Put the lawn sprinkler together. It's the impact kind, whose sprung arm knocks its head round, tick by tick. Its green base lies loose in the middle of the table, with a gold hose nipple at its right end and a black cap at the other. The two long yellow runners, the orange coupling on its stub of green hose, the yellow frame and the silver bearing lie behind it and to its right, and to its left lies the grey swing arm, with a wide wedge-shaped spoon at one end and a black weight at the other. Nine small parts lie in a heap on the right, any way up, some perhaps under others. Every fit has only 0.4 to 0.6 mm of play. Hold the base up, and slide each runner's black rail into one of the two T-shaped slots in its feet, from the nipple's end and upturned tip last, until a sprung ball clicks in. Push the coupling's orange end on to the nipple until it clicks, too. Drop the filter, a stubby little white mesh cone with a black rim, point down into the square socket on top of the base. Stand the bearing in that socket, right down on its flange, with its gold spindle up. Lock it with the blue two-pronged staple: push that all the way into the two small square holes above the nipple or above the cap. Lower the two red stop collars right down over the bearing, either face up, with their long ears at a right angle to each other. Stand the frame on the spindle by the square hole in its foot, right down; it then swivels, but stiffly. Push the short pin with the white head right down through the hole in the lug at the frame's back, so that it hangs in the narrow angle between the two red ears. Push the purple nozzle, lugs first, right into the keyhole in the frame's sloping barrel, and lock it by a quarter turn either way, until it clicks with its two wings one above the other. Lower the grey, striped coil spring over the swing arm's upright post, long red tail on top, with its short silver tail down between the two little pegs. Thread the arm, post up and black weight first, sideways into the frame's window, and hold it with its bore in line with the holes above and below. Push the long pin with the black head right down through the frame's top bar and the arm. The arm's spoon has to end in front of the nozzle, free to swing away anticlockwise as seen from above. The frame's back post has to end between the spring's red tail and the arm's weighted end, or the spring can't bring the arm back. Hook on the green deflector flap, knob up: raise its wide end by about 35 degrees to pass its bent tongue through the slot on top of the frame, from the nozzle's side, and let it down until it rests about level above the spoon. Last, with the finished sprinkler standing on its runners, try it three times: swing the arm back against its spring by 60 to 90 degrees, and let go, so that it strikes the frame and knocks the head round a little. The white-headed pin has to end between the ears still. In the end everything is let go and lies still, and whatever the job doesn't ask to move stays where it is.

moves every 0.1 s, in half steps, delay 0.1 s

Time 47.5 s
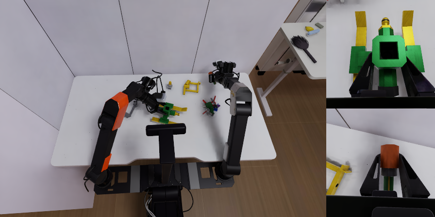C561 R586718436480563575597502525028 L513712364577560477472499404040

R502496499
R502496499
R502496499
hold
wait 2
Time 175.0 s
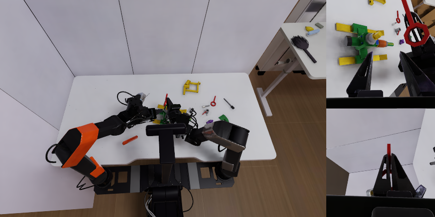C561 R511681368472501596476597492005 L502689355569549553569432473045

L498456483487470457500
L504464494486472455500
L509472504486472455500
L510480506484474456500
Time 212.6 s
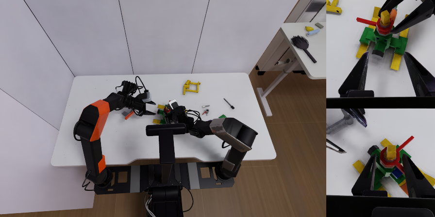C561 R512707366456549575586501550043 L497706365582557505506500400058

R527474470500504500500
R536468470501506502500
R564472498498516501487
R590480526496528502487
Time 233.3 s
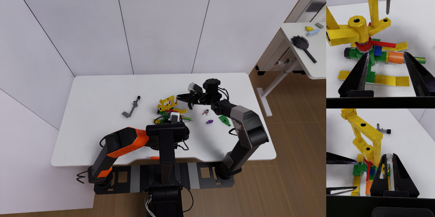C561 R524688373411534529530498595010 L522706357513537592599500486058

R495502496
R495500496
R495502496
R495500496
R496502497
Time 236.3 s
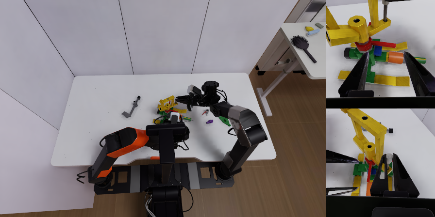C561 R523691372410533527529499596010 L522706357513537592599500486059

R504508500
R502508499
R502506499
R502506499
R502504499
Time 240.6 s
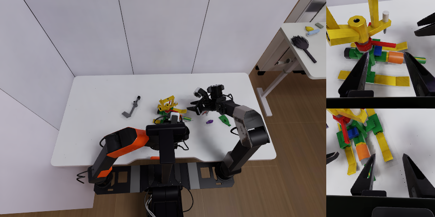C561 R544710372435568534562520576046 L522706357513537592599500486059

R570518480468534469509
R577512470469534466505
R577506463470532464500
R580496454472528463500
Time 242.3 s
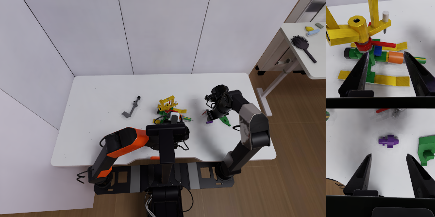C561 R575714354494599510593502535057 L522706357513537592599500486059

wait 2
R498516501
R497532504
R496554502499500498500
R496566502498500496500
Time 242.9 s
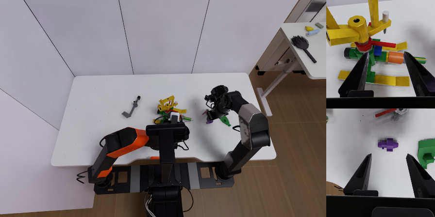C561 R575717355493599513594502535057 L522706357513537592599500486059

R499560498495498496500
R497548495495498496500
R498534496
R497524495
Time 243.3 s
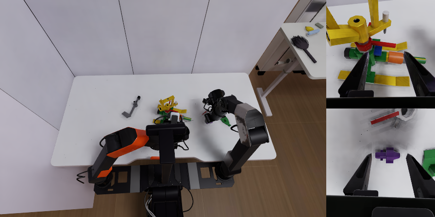C561 R575725356495599513594500535057 L522706357513537592599500486059

R499516494
R500510496
R500508496
R498506496
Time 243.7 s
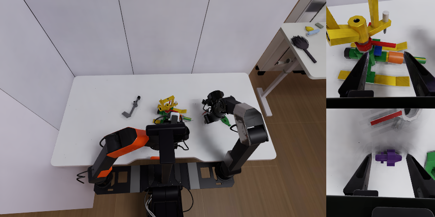C561 R575727356495599513593500535057 L522706357513537592599500486059

R498506496497500499460
R500506496497500499460
R500504496497500499460
R500504496498500501460
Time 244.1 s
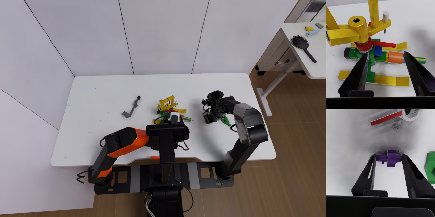C561 R575727356495599513594500535042 L522706357513537592599500486059

R499504498498500501460
R501504497498500501460
R501484497
R501466497
R500450504
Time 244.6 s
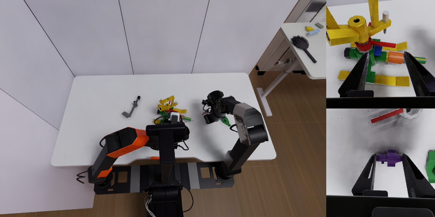C561 R575727355496599510594500535042 L522706357513537592599500486059

R499442512505500502490
R499458512508500503490
R499476512508500503490
R499486507
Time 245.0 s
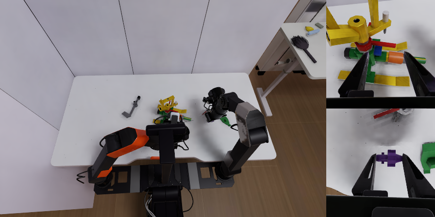C561 R575721355496599510594500535042 L522706357513537592599500486059

R498488505
R497488508
R497488508
R498492505
R499496503
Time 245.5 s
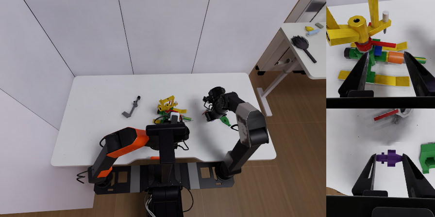C561 R575720355496599511594500535042 L522706357513537592599500486059

hold
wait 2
R500506500502488508490
R499512498502478517490
R503518496507470526490
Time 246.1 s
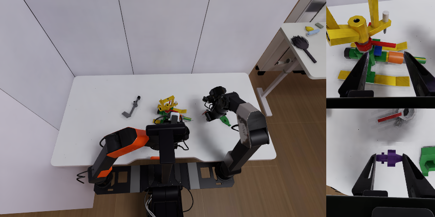C561 R574720356490599512591504542042 L522706357513537592599500486059

R504522495511464530490
R509518495519464528490
R511514495524464528490
R509506495529466526490
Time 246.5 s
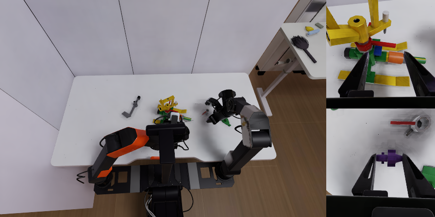C561 R573722356465592516572516567042 L522706357513537592599500486059

R512502496532470524490
R511498495535474520490
R512498494534476518490
R508512494522486511490
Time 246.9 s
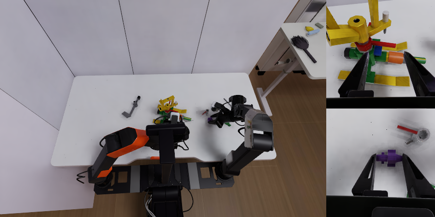C561 R573721356443577528549505587042 L522706357513537592599500486059

R509528495507498505490
R502532495
R499530494
R497520495
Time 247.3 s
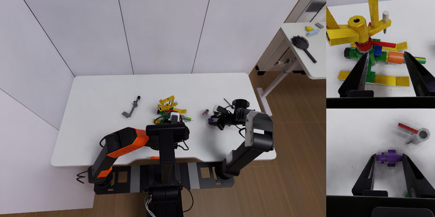C561 R574724356441574531548501588042 L522706357513537592599500486059

R497512495
R497508495
R498508496
R498508496
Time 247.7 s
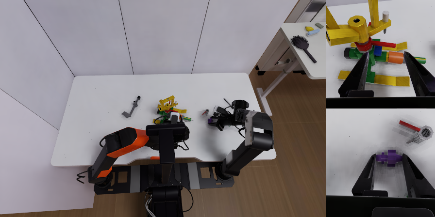C561 R574726356441574531548501588042 L522706357513537592599500486059

R500506496
R500504496
R499504498
hold
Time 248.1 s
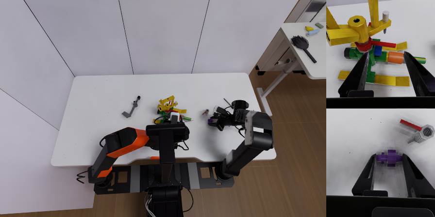C561 R574726356441574531548502588042 L522706357513537592599500486059

hold
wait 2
R500500500500500500514
R500500500500500500512
R500500500500500500511
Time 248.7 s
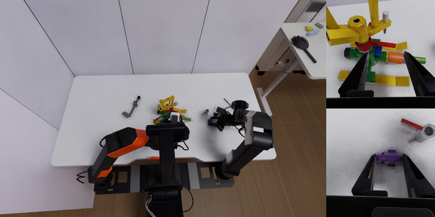C561 R574726356441575530548502588047 L522706357513537592599500486059

hold
hold
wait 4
R511486495
R520474492
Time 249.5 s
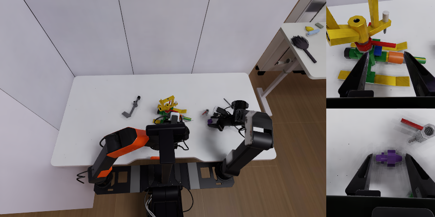C561 R574727355440575530547503588053 L522706357513537592599500486059

R521470494505490488500
R516470496509480478500
R503478496511470469496
R492482497513462464500
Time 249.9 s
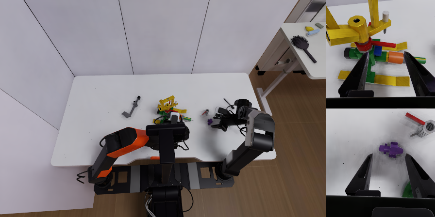C561 R577723353445580525539498592053 L522706357513537592599500486059

R487484496514456461494
R487482496513454464500
R487478496513454464495
R488476495513454464500
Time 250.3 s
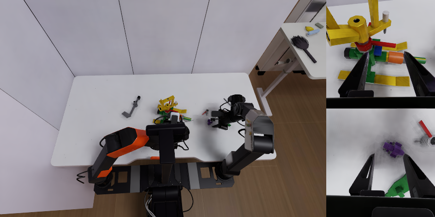C561 R577722351462591517508485599046 L522706357513537592599500486059

R489474497514454466500
R489472497514454466500
R490482498514454466500
R489490501514454466500
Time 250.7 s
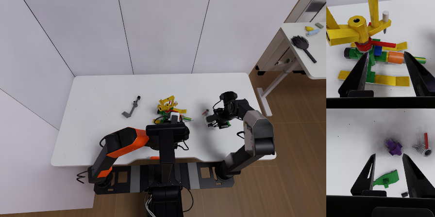C561 R576718350483597515469480593044 L522706357513537592599500486059

R491494500512454467500
R490494503512454467500
R488490504513454469500
R488490504513454469500
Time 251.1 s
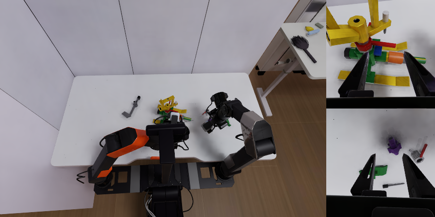C561 R576718350499598519441485579044 L522706357513537592599500486059

R488486504512454467500
R487484505512456467500
R487486505510462472500
R487486505510470479500
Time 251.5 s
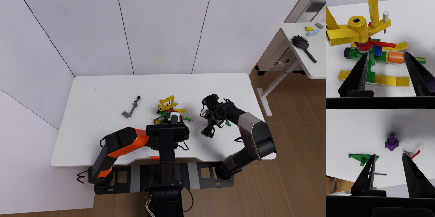C561 R575717351515595528418497557044 L522706357513537592599500486059

R490490503506484490500
R493494499503494496500
R497496499
R500496500
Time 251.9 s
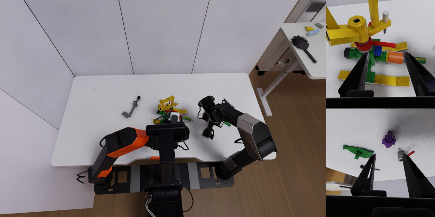C561 R574715352519593532413501549044 L522706357513537592599500486059

hold
hold
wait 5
R502514504498500501500
R505530509499502503500
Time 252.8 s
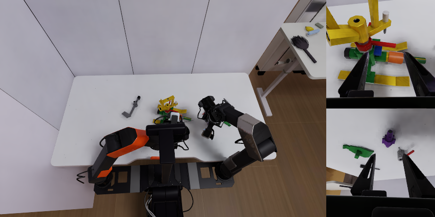C561 R574715352519592533412501548044 L522706357513537592599500486059

R509550513497506504500
R513564516495508503500
R513558512494506501500
R511548508493504499500
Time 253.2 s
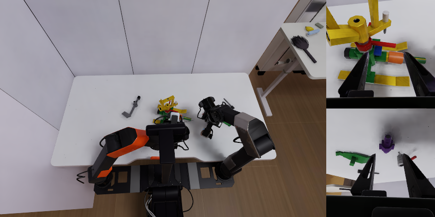C561 R575722355517592534414498550044 L522706357513537592599500486059

R509534504
R506526504
R504516498
R503510496
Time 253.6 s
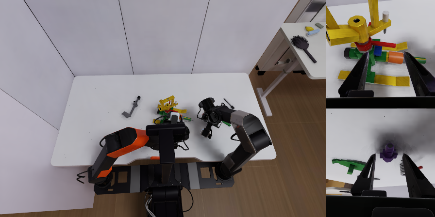C561 R576727356518593533414499551044 L522706357513537592599500486059

R501506497
R502504499
R502504499498500501460
R502504499498500501460
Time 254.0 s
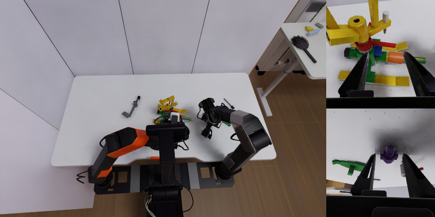C561 R576728356518593532414499551037 L522706357513537592599500486059

R500504500498500501470
R502504499498500501474
R502504499500500500474
R501504497499500498474
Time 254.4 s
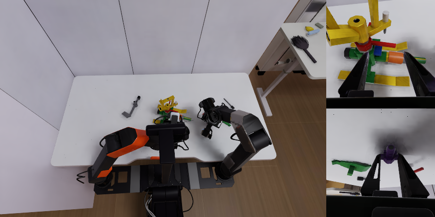C561 R576728357518593532414499551027 L522706357513537592599500486059

R500484496
R499464498
R497450504
R495442512506500504490
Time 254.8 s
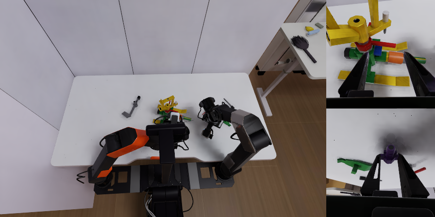C561 R577726355519594529414502551027 L522706357513537592599500486059

R496458509506500504490
R496476509508500503490
R497488504
R497490504
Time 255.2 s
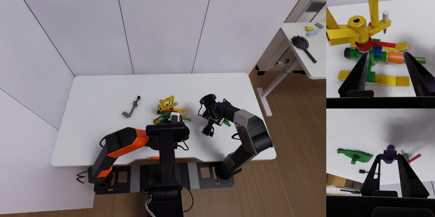C561 R576721356518594530414501551027 L522706357513537592599500486059

R497490504
R497490504
R499492503
R499494503
R499496503
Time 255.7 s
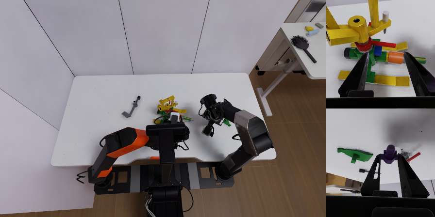C561 R576720356518593531414500551027 L522706357513537592599500486059

hold
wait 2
R488494506502510508490 L499482498501506488493
R476488515505522518490 L498464496503510476493
R460480523507532528490 L491432491507514461482
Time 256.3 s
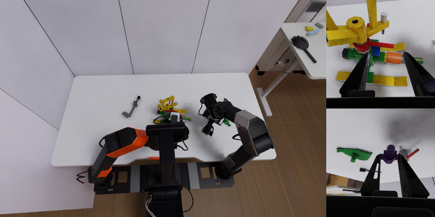C561 R575718357516593532417495556027 L523704356517536592599495484055

R453474526508538534490 L487416484509520453486
R451470527507540535490 L475404490514520452483
R451470527505540536490 L466404499516520456490
R450468526501540538490 L455404518520518460494
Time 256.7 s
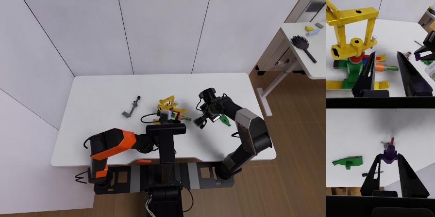C561 R566711363502593536444471578027 L521686354542518589587465466031

R449468524501540538490 L448404531522516464500
R451466523499540538490 L439406531527512468500
R449466519497538538490 L434406525530510471500
R451464518495538539490 L442424514527506477500
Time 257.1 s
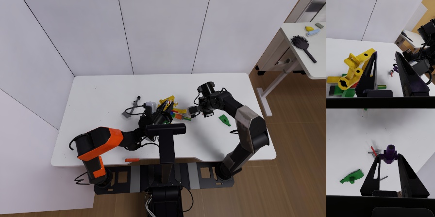C561 R557705367490592538476461589027 L514669358553495585574454451030

R448464518493538539490 L449440510521504485500
R452462516491538539490 L471470504512502494500
R451462514490536537490 L484488504
R452460511486536539490 L496500500
